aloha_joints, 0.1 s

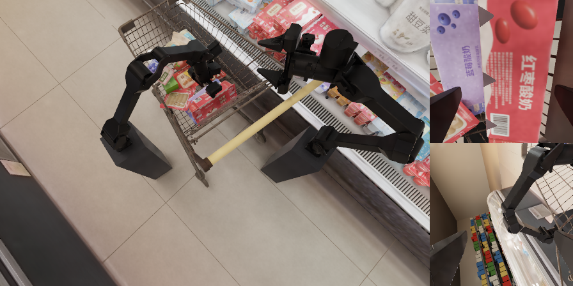R joints 3 57 68 -26 -14 100, 160 -106 577, 35 90 -25, -32 -14 -94, 85. L joints 8 137 99 -54 18 6, 265 56 156, -24 -19 -95, -74 -59 31, 86. Camera -225 16 1149, 24 0 -97, 3 -100 1
[0.140, 2.388, 1.723, -0.948, 0.313, 0.110, 1.00, 0.046, 0.994, 1.185, -0.452, -0.250, 1.753, 0.99]

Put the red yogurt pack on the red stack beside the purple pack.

[0.128, 2.416, 1.725, -0.922, 0.323, 0.105, 1.00, 0.046, 0.994, 1.185, -0.452, -0.250, 1.753, 1.00]
